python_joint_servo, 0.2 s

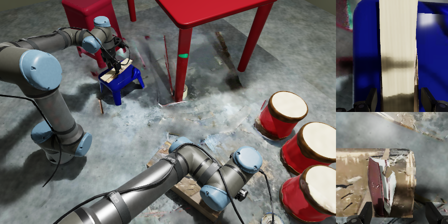R joints -77 -101 -98 -72 91 -11, 563 -306 188, 0 0 -100, 41 -91 0, 76. L joints -43 -95 -107 -69 91 -335, 435 581 177, 0 0 -100, 37 -93 0, 64. Camera 260 -400 1034, 29 51 -81, 87 -49 0
right.servo_j([-1.339, -1.765, -1.715, -1.259, 1.581, -0.190])
right.gripper.move(0.076)
left.servo_j([-0.754, -1.661, -1.863, -1.206, 1.593, -5.852])
left.gripper.move(0.064)

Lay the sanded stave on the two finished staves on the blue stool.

left.servo_j([-0.752, -1.655, -1.849, -1.225, 1.593, -5.851])
left.gripper.move(0.068)
